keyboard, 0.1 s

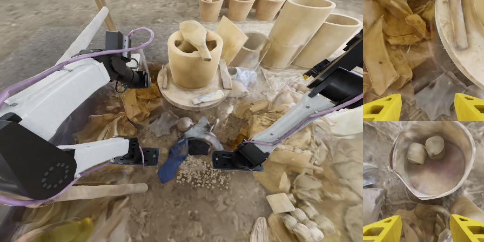R 605 430 423, 25 92 31, 50 15 -85, 45. L -200 386 400, 0 82 57, 100 -1 1, 50. Camera 737, -3 89 46, 100 3 0

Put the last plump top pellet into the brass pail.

R> a5 r4 s13 k1 q1 l1
